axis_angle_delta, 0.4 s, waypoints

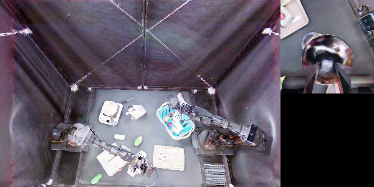R 157 -189 202, 29 49 -82, -87 49 -1, 45. L -176 20 94, -7 -11 -99, -85 52 0, 28. Camera -232 11 1256, 44 1 -90, 3 -100 0

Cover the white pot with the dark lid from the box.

right gripper: 4.6
left position: 0.0 -0.1 -0.4; rotation: -0.87 0.45 0.19 0.3; gripper: 0.0
